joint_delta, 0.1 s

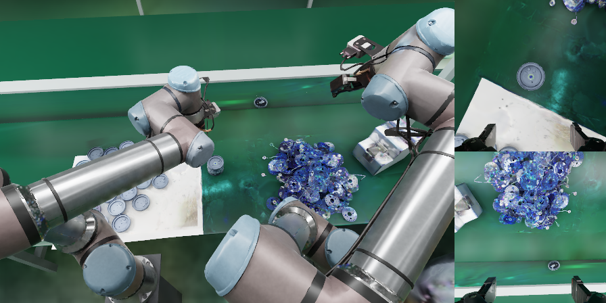R joints 45 -126 111 -93 -70 -40, 377 -357 410, 46 4 -88, -1 100 4, 88. L joints 41 -99 119 -110 -90 -164, 367 87 188, 0 0 -100, -90 -44 0, 88. Camera -156 14 945, 56 -3 -83, -6 -100 0

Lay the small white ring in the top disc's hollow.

L502496502502499502499
